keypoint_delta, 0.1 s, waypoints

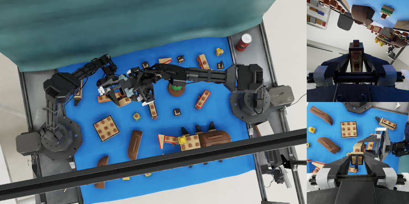R -92 1145 274, -50 84 -20, -43 -4 90, 31. L -148 1259 266, 37 14 -92, 82 41 40, 31. Camera 1399, 0 98 21, 100 0 0

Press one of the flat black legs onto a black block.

R498502495487500527513502472 L501494499474485487525511512
